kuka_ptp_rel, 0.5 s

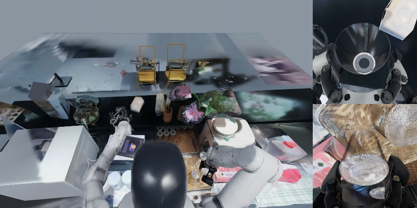R joints 67 -60 -102 -121 -92 -20 -18, 292 -363 127, -1 1 -100, 52 86 0, 82. L joints 33 -67 -52 -77 56 37 -46, 699 248 270, 89 15 -43, 16 -99 0, 89. Camera -45 -8 1196, 68 -1 -73, -3 -100 -1

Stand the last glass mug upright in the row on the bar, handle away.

R: PTP_REL {A1 21.40, A2 -7.14, A3 -0.88, A4 -7.94, A5 -4.67, A6 1.56, A7 -8.93}
R: GRIP(40.6)
L: PTP_REL {A1 2.52, A2 -0.04, A3 -6.53, A4 -15.60, A5 -0.41, A6 5.63, A7 -18.42}
L: GRIP(90.0)
